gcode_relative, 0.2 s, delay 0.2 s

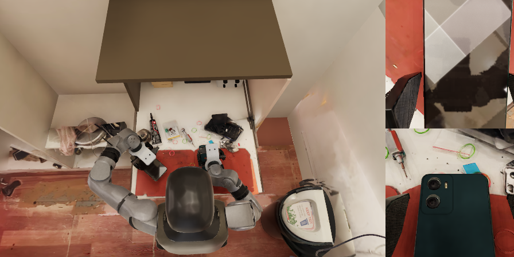R 283 -85 47, 79 6 -61, 9 -100 2, 82. L 237 174 58, -28 -28 -92, -73 68 2, 73. Camera -47 6 990, 42 -2 -90, -4 -100 1

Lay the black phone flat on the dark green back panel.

T1 G91 G1 X12.2 Y13.1 Z7.8 A-0.3 B2.0 C4.0 S40.5
T2 G91 G1 X-6.9 Y-26.8 Z0.6 A0.0 B0.0 C4.3 S59.8
